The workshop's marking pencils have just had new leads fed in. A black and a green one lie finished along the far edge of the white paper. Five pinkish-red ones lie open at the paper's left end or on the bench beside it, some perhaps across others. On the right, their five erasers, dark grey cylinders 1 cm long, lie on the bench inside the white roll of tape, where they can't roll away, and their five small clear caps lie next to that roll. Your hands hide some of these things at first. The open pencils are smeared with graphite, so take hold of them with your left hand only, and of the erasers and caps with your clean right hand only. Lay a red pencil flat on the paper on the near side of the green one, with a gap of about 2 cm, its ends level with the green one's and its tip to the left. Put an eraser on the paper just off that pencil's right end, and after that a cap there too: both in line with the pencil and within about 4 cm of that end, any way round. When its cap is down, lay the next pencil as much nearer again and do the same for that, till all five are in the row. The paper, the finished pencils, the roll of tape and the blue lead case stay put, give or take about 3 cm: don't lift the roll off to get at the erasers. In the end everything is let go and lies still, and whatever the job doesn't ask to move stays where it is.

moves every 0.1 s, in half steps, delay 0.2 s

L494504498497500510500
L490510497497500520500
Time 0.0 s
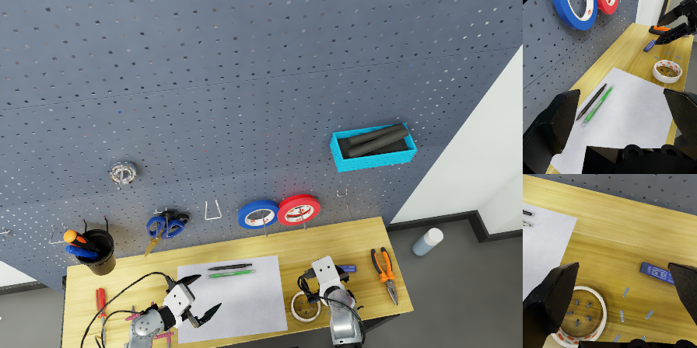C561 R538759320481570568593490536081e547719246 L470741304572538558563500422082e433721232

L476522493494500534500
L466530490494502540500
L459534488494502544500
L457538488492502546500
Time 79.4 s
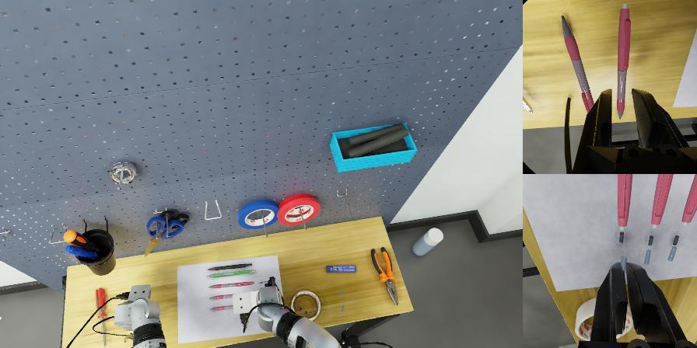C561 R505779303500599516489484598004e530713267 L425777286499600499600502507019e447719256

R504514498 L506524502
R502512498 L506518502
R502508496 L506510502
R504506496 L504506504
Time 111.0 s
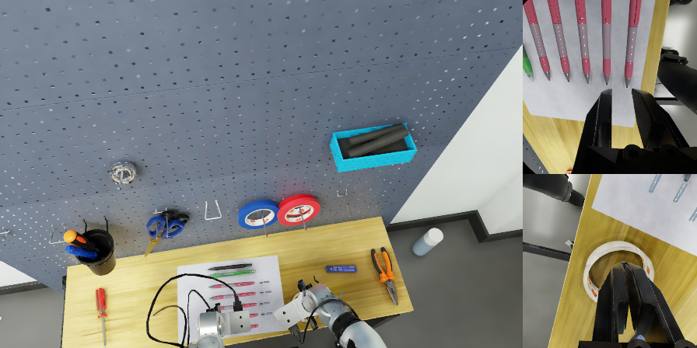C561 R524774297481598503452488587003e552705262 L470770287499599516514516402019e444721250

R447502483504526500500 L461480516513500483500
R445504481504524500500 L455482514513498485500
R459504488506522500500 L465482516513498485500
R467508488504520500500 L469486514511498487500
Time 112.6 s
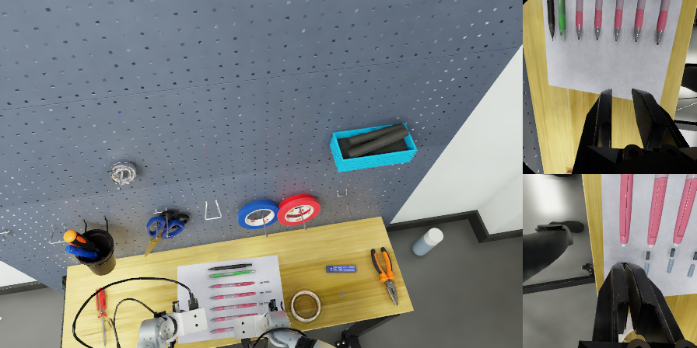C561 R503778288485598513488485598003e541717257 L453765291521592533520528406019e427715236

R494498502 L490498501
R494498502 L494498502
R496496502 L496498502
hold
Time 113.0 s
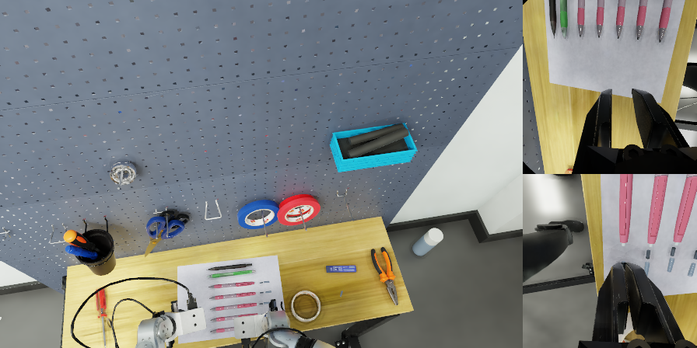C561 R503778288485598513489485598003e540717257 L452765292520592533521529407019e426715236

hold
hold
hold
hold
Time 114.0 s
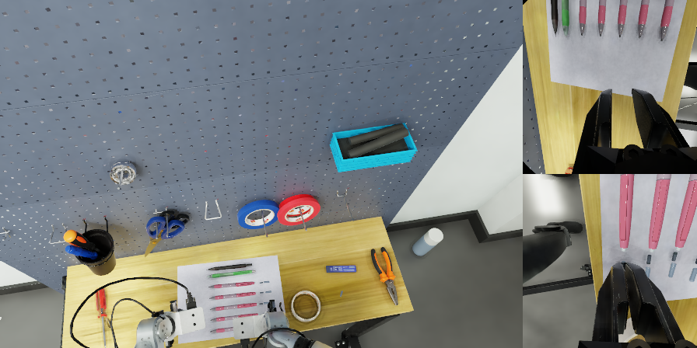C561 R502781288484598514488484598003e539718257 L451765292520592533521529407019e426715236

R498506498
R498504498
R498504498500500502507
R498502498500500502507
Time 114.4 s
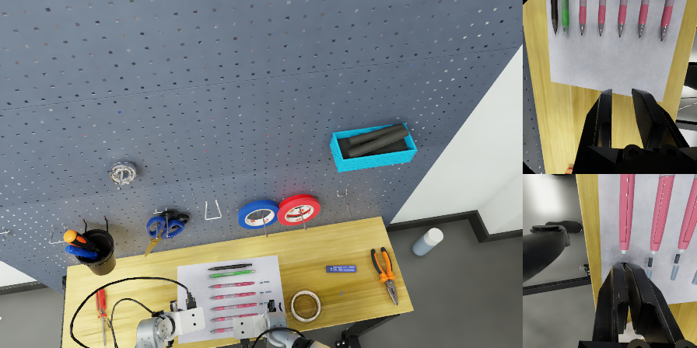C561 R502782289485598514488484598002e539718257 L451765292520592533521529407019e426715236

R500502498500500500505
hold
hold
hold
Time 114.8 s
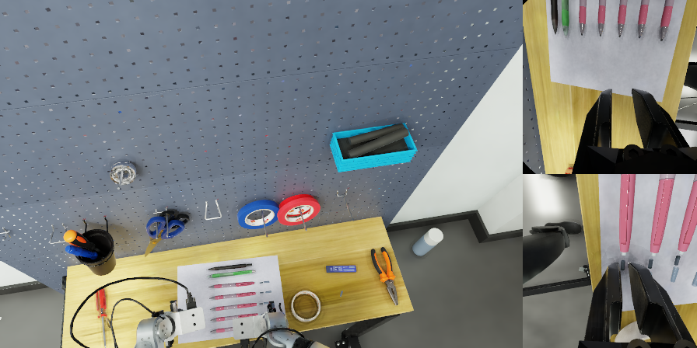C561 R502782289484598515488483598009e539718256 L451765292520592533521529407019e426715236

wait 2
R500492498
R500482498
R508466498502492498500
R516458503506484494500
R535458516511472489507
R547466520513466487507
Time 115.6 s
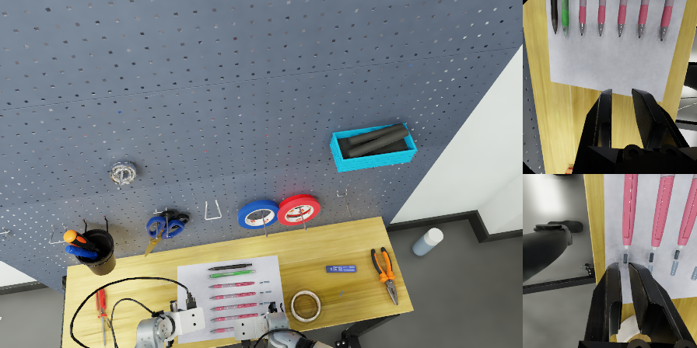C561 R504779288485598514486484598009e541717257 L451765292520592533521529407019e426715236

R559478523513462485500
R559488523511460485500
R561492527511460483500
R565494529511460483500
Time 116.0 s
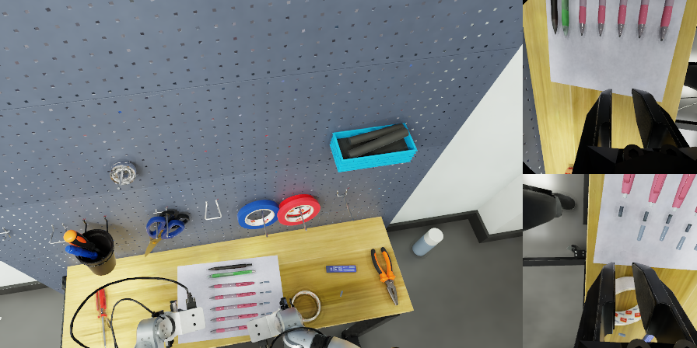C561 R516774292492598518464480591015e550710259 L451765292520592533521529407019e426715236

R569496530511462481500
R569498530511462481500
R569500530509462480500
R573500530509462480500
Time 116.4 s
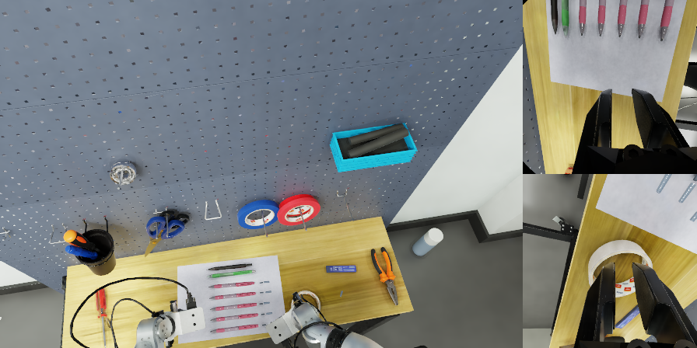C561 R528773296498597523442480579015e555704259 L451765292520592533521529407019e426715236

R575502530507462478500
R577502530507462476500
R575502528505466476500
R569502526505472478500
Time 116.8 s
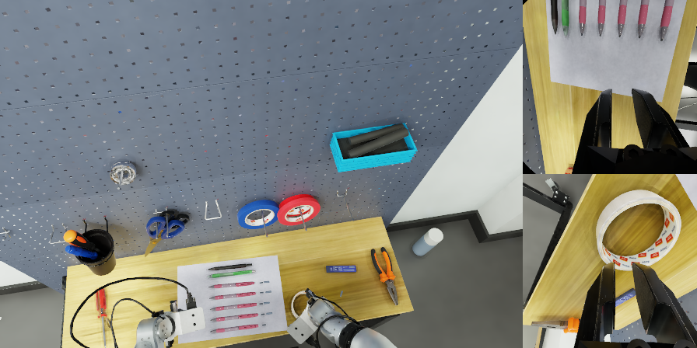C561 R538774300503596527425484565015e558700260 L451765292520592533521529407019e426715236

R559502521505478482500
R551500519503480484500
R545498516503482486500
R539496516503486486500
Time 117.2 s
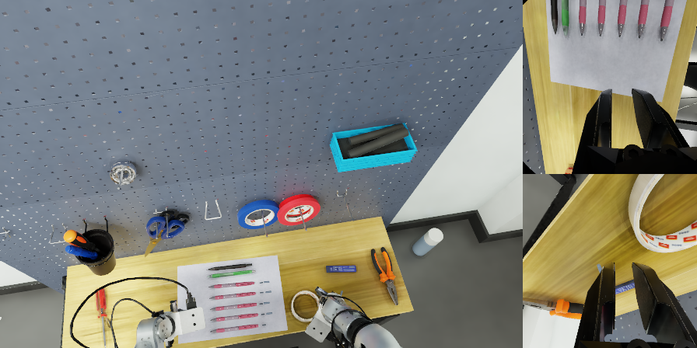C561 R548775303508595530414491550015e558698261 L451765292520592533521529407019e426715236

R533498512503490488500
R531496514503492490500
R523496511502492492500
R523496511503490490500
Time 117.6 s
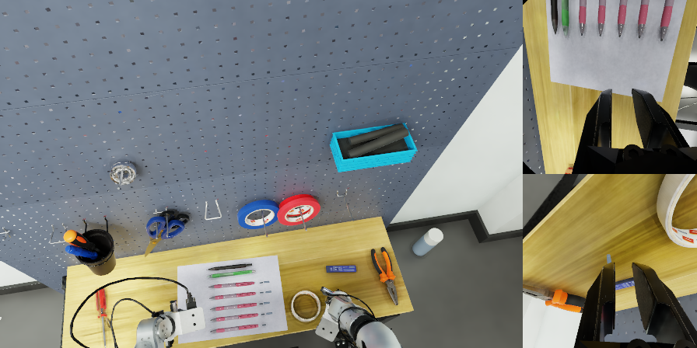C561 R553776305510594532409496542015e558698262 L451765292520592533521529407019e426715236

R525496511503488488500
R525496513503488488500
R519496511502494492500
R514496507502498494500
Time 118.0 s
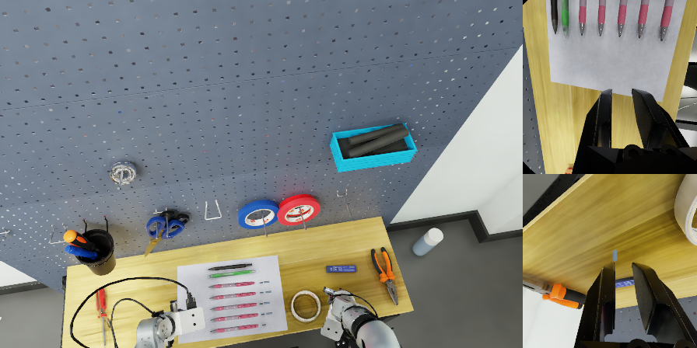C561 R555776306512594533407500536015e557698262 L451765292520592533521529407019e426715236

R512494507
R510494507
R512494507
R510494507
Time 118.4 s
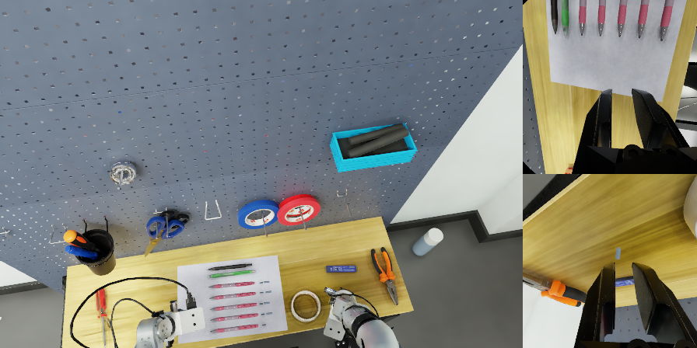C561 R556776306513593533406501533015e557698263 L451765292520592533521529407019e426715236

R508496504
R506498502
hold
hold
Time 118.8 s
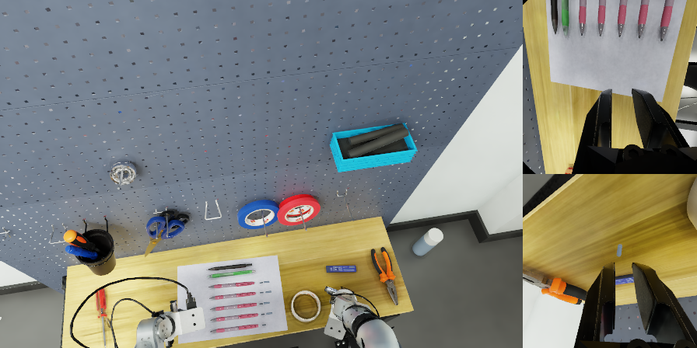C561 R557775307514593534406502533015e557698263 L451765292520592533521529407019e426715236

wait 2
R504516506
R505536514500502502500
R509540514
R516534509500504500500
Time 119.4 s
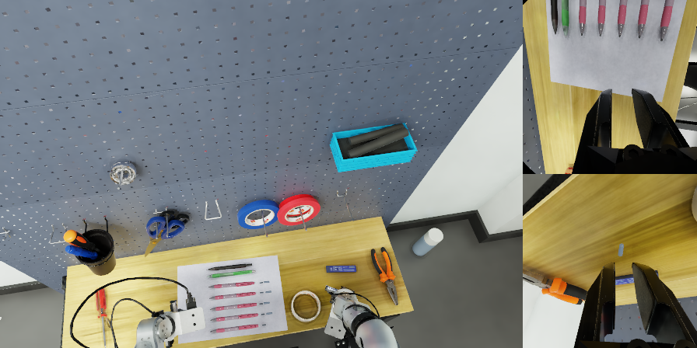C561 R557777308514593534406502534015e556699263 L451765292520592533521529407019e426715236

R516520505
R510516501
R506512494
R502510494
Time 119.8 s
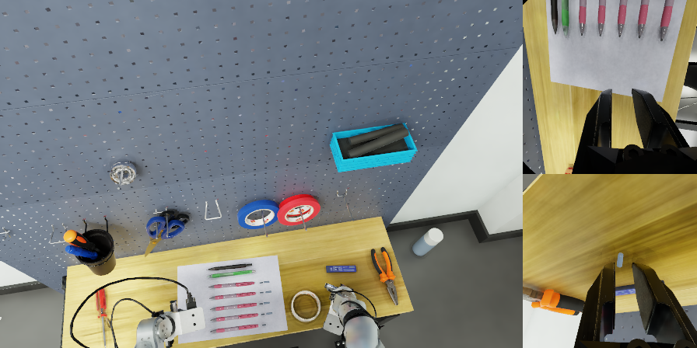C561 R558782310514593535406500535015e549704265 L451765292520592533521529407019e426715236

R500508492
R498508492
R498508492498500500489
R498508492498500500489
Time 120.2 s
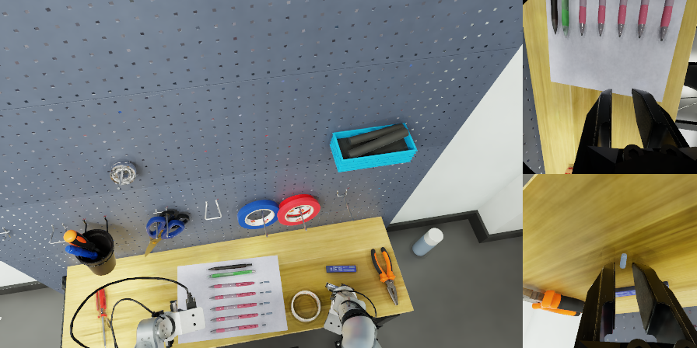C561 R559783310514593535407501536015e548705266 L451765292520592533521529407019e426715236

R498506494
R498504496
R498492494
R498482494
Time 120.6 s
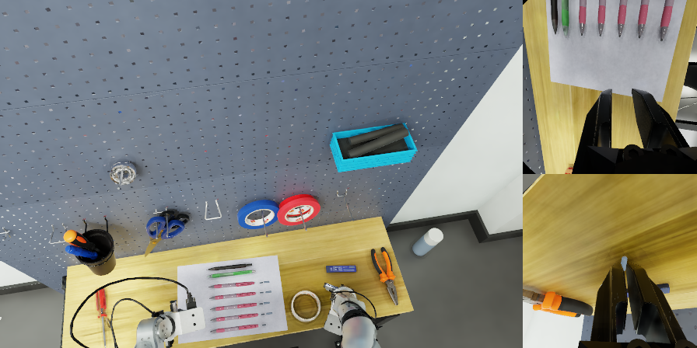C561 R559783310514593535407501536004e548705265 L451765292520592533521529407019e426715236

R483468489500508504500
R471456488502518506500
R443458485503530512500
R421468480501538514500
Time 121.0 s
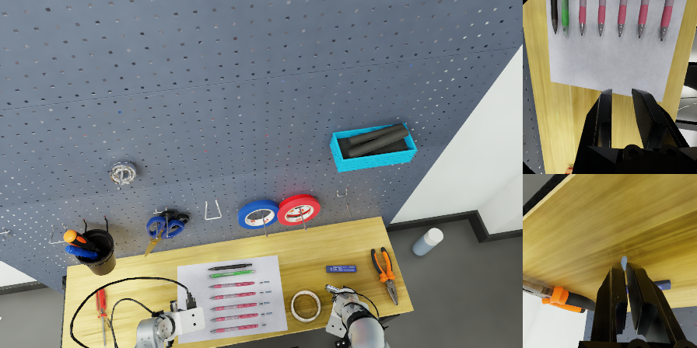C561 R559778308517593533408503540004e553702264 L451765292520592533521529407019e426715236

R411480477503544514500
R415484480505546514500
R417490480505546512500
R417492480505546512500
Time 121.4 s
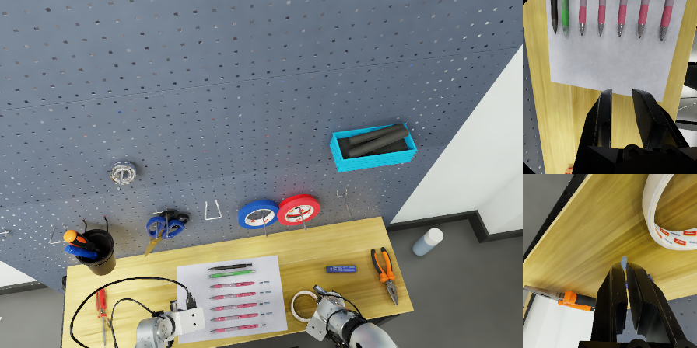C561 R548776303519594530418499557004e556701262 L451765292520592533521529407019e426715236

R419494480505546510500
R421494478505546510500
R423496478508546508500
R425498478508546506500
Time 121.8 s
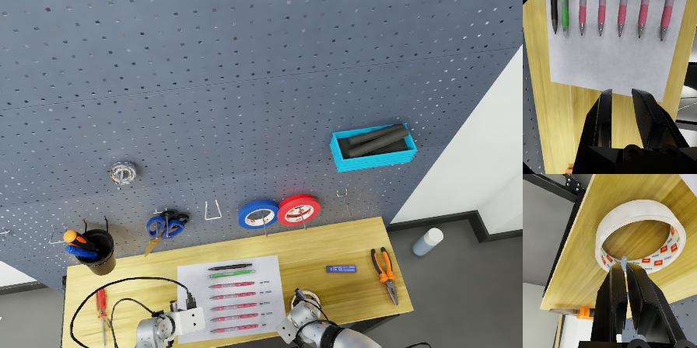C561 R533776298521594525436494576004e550707261 L451765292520592533521529407019e426715236

R454496490508532504500
R462498490506530502500
R459500488506528504500
R449502485506528506500
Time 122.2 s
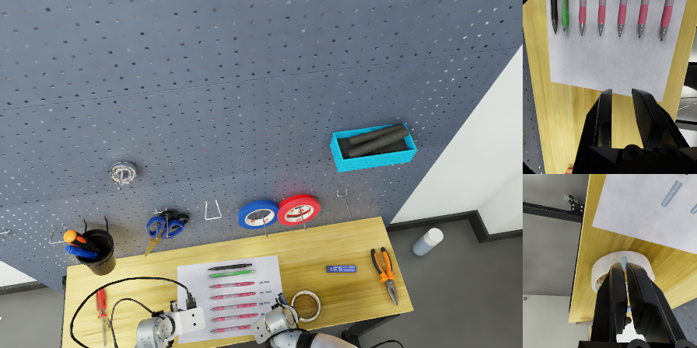C561 R522777294524594523455490589004e541714262 L451765292520592533521529407019e426715236

R465500488504526502500
R468500490504524502500
R472500493504520502500
R474498497504516504500
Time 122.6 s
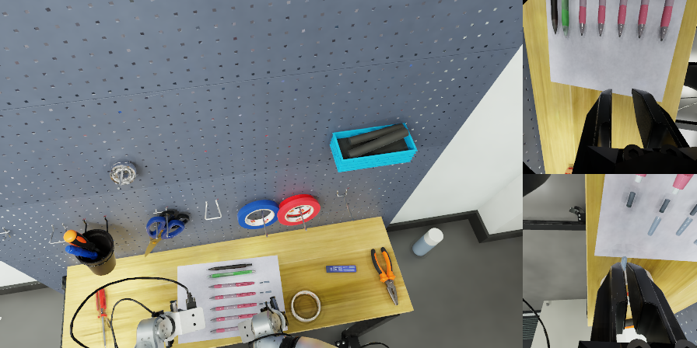C561 R514778291526594520470488594004e533717261 L451765292520592533521529407019e426715236

R478498499504514504500
R480498499504512504500
R478498497504512504500
R478498497504514504500
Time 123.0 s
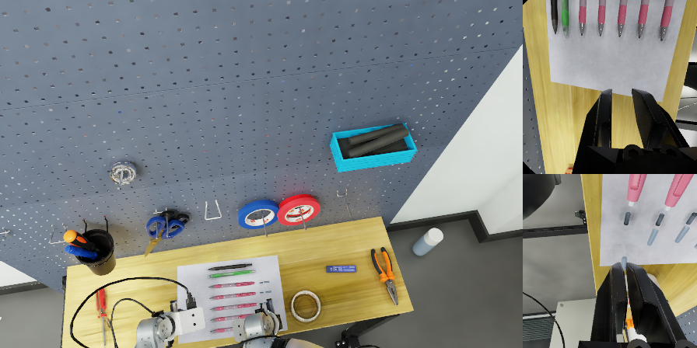C561 R511778290528594519480487597004e528718260 L451765292520592533521529407019e426715236

R478498497504516504500
R484498499504510504500
R490498501502504504500
R490496501
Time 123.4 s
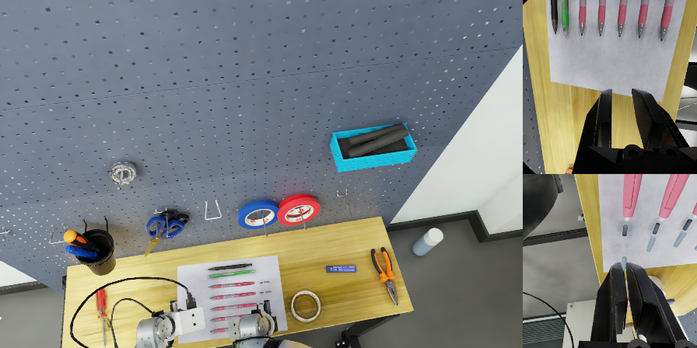C561 R509778289529594518488485598004e525719260 L451765292520592533521529407019e426715236

R490496501
R490496499
R490498499
R490496501
R494498502
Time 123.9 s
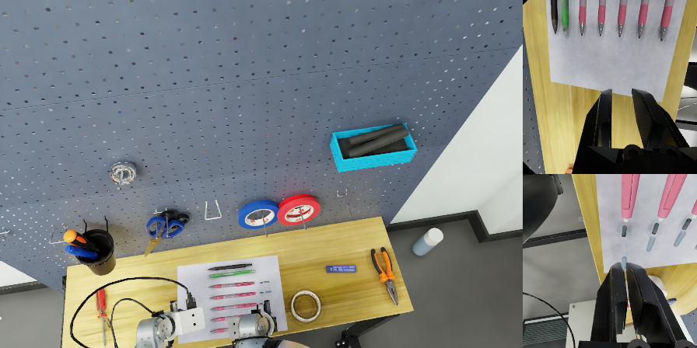C561 R509778289529594518488485598004e524719260 L451765292520592533521529407019e426715236

R494498500
hold
hold
hold
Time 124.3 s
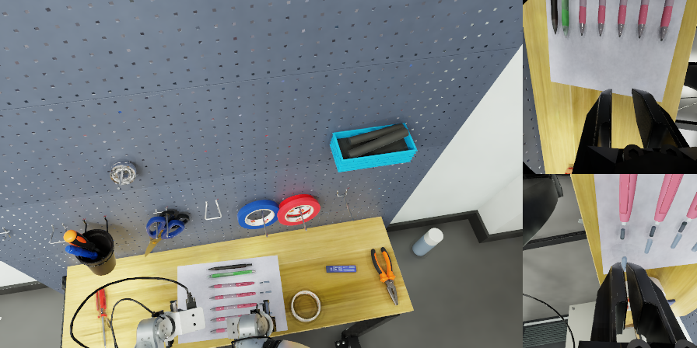C561 R508778289527594518488484598004e524719260 L451765292520592533521529407019e426715236

hold
R500508500
R502516500
R504522500
R506522498
R504516498
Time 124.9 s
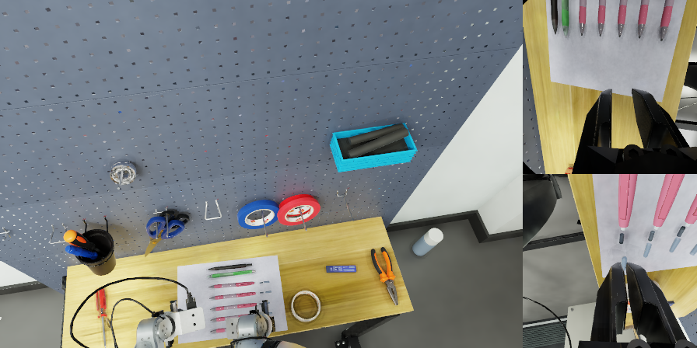C561 R507779289527594519488484598004e524719259 L451765292520592533521529407019e426715236

R504512498
R502508498
R502506496
R502504496498502500510
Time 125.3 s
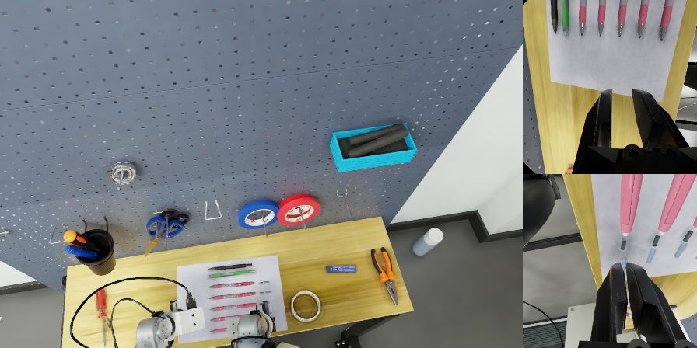C561 R508781290527594519488484598004e523720258 L451765292520592533521529407019e426715236

R502504496498502500510
R502504496498502500506
hold
hold
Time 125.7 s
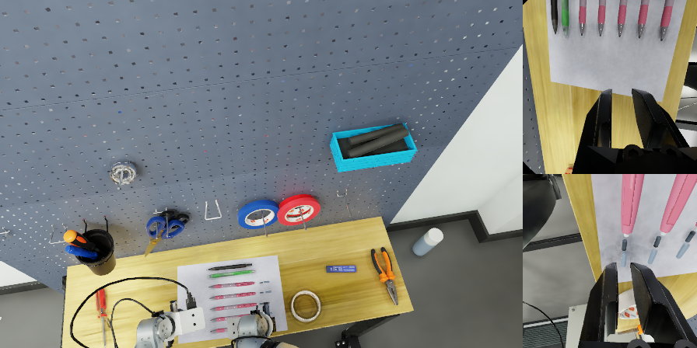C561 R508782289527594519488484598013e522720258 L451765292520592533521529407019e426715236

hold
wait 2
R498490498
R498480498
R500462502504496508500
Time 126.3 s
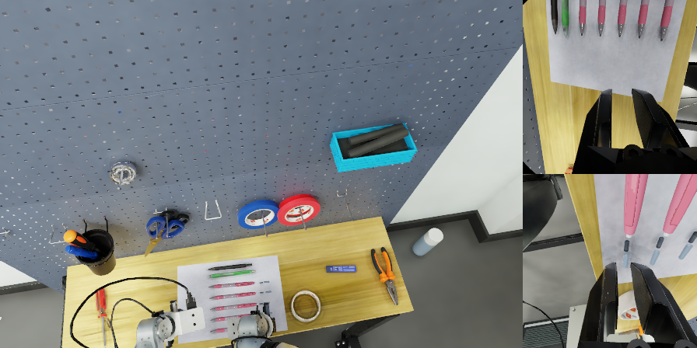C561 R508782289527594518489485598013e523720258 L451765292520592533521529407019e426715236

R502446508509494518500
R509438516510492533500
R511436521512490541500
R515446527512488547500
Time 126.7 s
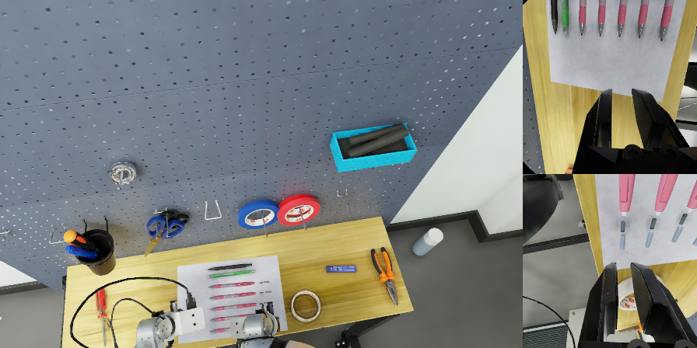C561 R510776289521596519489483598013e530718259 L451765292520592533521529407019e426715236

R514454531514488549500
R508466530512490543500
R501472528510492535500
R501478524509494526500
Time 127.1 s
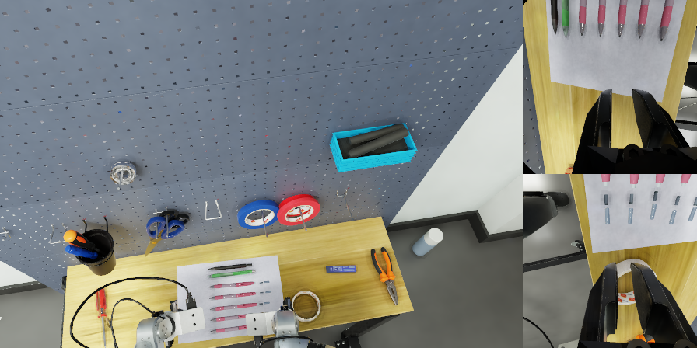C561 R515769292497597525489475596013e546716254 L451765292520592533521529407019e426715236

R507482518509496522500
R507484516507498518500
R507486516509496520500
R509486516509496522500
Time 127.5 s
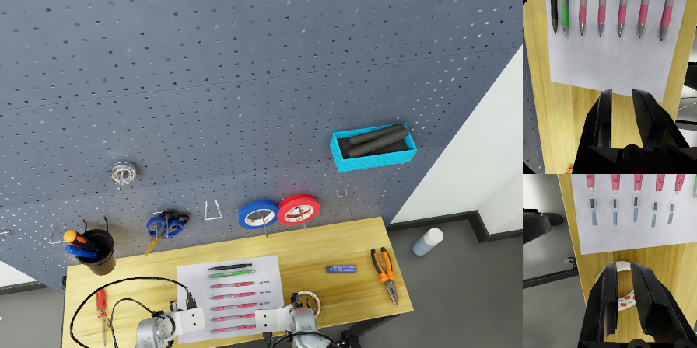C561 R516767295481594528491470595013e552714250 L451765292520592533521529407019e426715236

R511490511505498516500
R505490510504500508500
R504492508
R506496506
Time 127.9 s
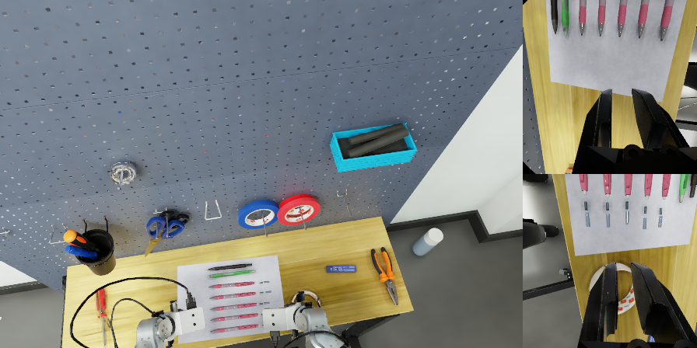C561 R517766296471591530492466594013e555713247 L451765292520592533521529407019e426715236

R506496506
R506496506
R504496504
R504496502
